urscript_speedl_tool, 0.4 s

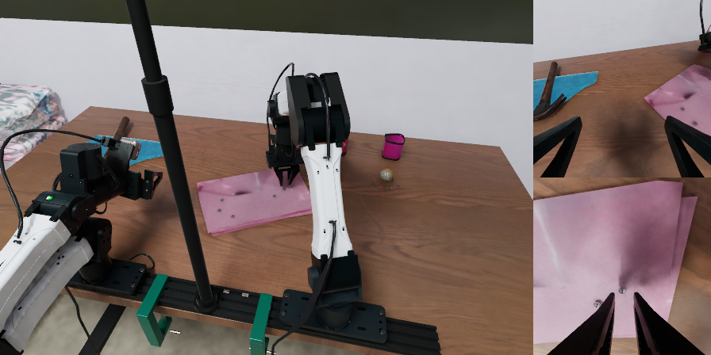R 51 620 754, 0 100 2, 98 0 18, 22. L -308 503 649, 27 35 90, 95 8 -32, 91. Camera 655, 0 63 78, 100 0 0

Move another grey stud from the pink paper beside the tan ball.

speedl(in_tool([-0.001, 0.000, 0.013, 0.00, -0.03, 0.01]), a=5) # right
rq_move(193) # right
speedl(in_tool([0.000, 0.000, 0.000, 0.00, 0.00, 0.00]), a=5) # left
rq_move(0) # left
